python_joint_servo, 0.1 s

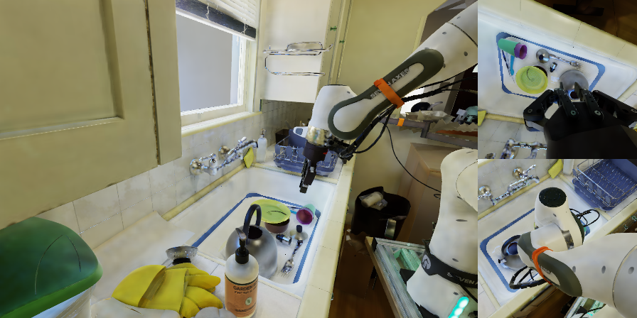R joints -7 -22 -26 -157 -7 145 -29, 361 -201 283, 15 0 -99, -4 100 0, 34. Camera 416 559 636, 21 -92 -33, -97 -24 3
arm.servo_j([-0.124, -0.379, -0.448, -2.747, -0.120, 2.533, -0.503])
arm.gripper.move(0.034)

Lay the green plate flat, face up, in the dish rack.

arm.servo_j([-0.115, -0.175, -0.432, -2.720, -0.181, 2.735, -0.475])
